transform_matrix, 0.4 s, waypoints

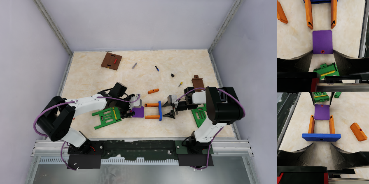R 218 -157 18, 0 94 -35, 100 1 0, 60. L 215 48 36, 0 -66 -75, -100 1 -1, 77. Camera -108 -19 862, 48 3 -88, 0 -100 -3
right matrix: -0.003 1.000 -0.005 0.218 0.346 0.006 0.938 -0.157 0.938 0.001 -0.346 0.018; gripper: 0.060
left matrix: -0.010 -1.000 0.000 0.215 -0.752 0.008 -0.659 0.048 0.659 -0.007 -0.752 0.036; gripper: 0.077

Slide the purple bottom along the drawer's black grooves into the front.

right matrix: -0.002 1.000 -0.007 0.219 0.345 0.007 0.939 -0.157 0.939 -0.001 -0.345 0.018
left matrix: -0.010 -1.000 -0.004 0.215 -0.752 0.010 -0.659 0.045 0.659 -0.003 -0.752 0.036; gripper: 0.065
